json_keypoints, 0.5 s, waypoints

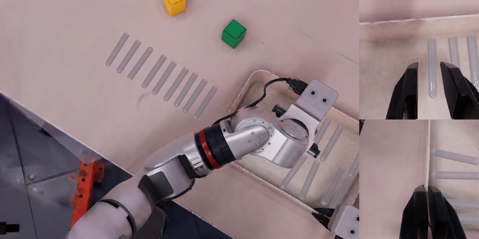R 246 -128 43, 5 76 -65, 99 4 13, 4. L 376 -37 37, 54 -14 -83, -12 -99 9, 24. Camera 70 41 922, 22 13 -97, 49 -87 0
{"right": {"points": [239.0, -219.0, 120.6, 233.8, -128.2, 41.5, 257.3, -127.3, 44.5]}, "left": {"points": [311.6, -19.9, 136.7, 373.6, -58.4, 38.9, 378.9, -15.4, 35.0]}}

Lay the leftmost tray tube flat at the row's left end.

{"right": {"points": [239.2, -219.1, 120.6, 235.7, -128.2, 41.7, 255.5, -127.4, 44.2]}, "left": {"points": [308.1, -26.0, 109.8, 371.7, -65.3, 13.3, 377.4, -21.7, 9.5]}}
